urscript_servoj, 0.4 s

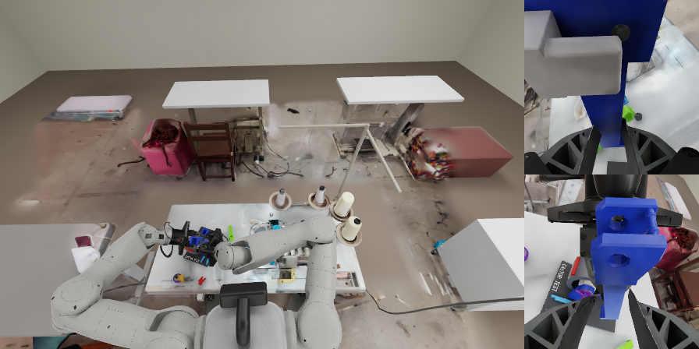R joints 5 -73 -5 -122 94 47 -42, 349 196 300, 52 60 -61, 84 -22 50, 33. L joints -51 -21 77 -97 -43 -39 -42, 394 217 238, 16 -78 -60, -84 22 -50, 20. Camera -71 -56 1216, 66 -2 -75, -5 -100 -2
servoj([0.0897, -1.2728, -0.0949, -2.1369, 1.6421, 0.8206, -0.7396]) # right
rq_move(153) # right
servoj([-0.8964, -0.3723, 1.3501, -1.6995, -0.7529, -0.6873, -0.7294]) # left
rq_move(193) # left

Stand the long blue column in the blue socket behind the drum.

servoj([0.1162, -1.3318, -0.1674, -2.0489, 1.5979, 0.7586, -0.6908]) # right
rq_move(234) # right
rq_move(231) # left
